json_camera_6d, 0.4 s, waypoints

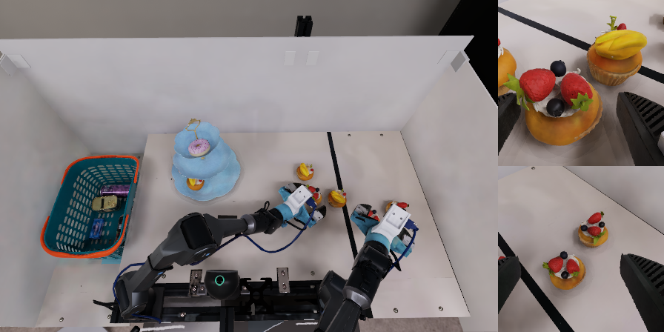R 399 160 809, 51 -24 82, 77 54 -33, 93. L 227 116 985, 73 -22 65, 58 70 -42, 89. Camera 935, 1 -52 -85
{"right": {"position": [0.399, 0.160, 0.809], "rotation": [0.369, -0.806, -0.463, 0.774, 0.542, -0.327], "gripper": 0.093}, "left": {"position": [0.227, 0.116, 0.985], "rotation": [0.357, -0.683, -0.637, 0.583, 0.696, -0.419], "gripper": 0.089}}

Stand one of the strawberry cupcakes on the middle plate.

{"right": {"position": [0.399, 0.160, 0.808], "rotation": [0.369, -0.806, -0.463, 0.773, 0.543, -0.328], "gripper": 0.094}, "left": {"position": [0.226, 0.110, 0.992], "rotation": [0.344, -0.683, -0.644, 0.595, 0.689, -0.414], "gripper": 0.086}}
